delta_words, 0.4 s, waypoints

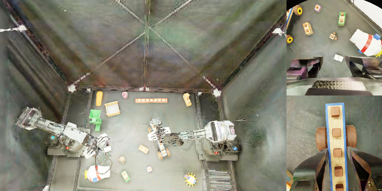R 104 1183 299, -16 88 44, 94 0 34, 31. L -207 1016 150, 29 95 -10, -73 15 -67, 51. Camera 1244, 1 90 44, 100 -2 0

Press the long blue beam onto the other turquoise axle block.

R right 4 up 2 near 10 tipaway 0 close 31 L up 1 tipaway 0 open 1
